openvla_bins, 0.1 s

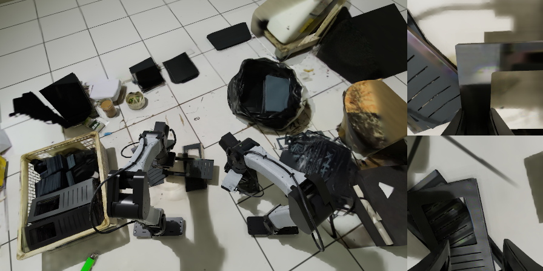R 140 164 903, 3 48 88, -88 -40 25, 44. L -169 137 948, 1 51 86, 99 11 -8, 19. Camera 963, -2 -47 -88

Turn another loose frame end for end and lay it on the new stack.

128 128 128 128 128 128 116 131 124 130 128 135 141 15
